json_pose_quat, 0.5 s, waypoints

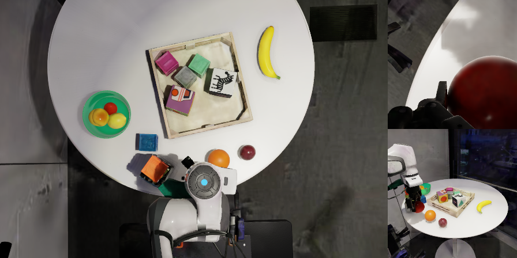R 367 6 99, -1 0 -100, 76 64 -1, 77. Camera 422 27 1200, 8 0 -100, -2 -100 0
{"arm": {"position": [0.367, 0.006, 0.099], "rotation": [0.006, -0.421, -0.907, 0.001], "gripper": 0.077}}

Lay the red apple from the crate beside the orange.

{"arm": {"position": [0.344, 0.010, 0.058], "rotation": [0.000, -0.436, -0.900, 0.000], "gripper": 0.037}}
